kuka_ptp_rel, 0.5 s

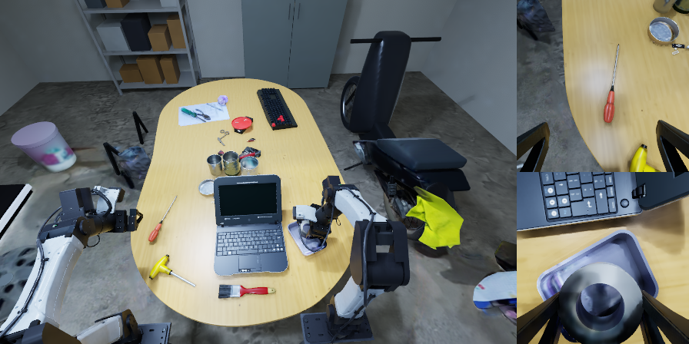R joints -4 96 65 -57 -22 -88, 300 -271 86, 7 37 -93, 99 -11 3, 68. L joints 15 67 58 -43 13 14, 316 354 204, 64 -7 -76, -8 -100 2, 97. Camera -110 -66 873, 67 -3 -75, -5 -100 0

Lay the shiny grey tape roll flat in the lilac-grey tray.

R: PTP_REL {A1 -0.33, A2 5.50, A3 -4.69, A4 7.35, A5 -0.09, A6 -5.15}
R: GRIP(26.3)
L: GRIP(97.8)
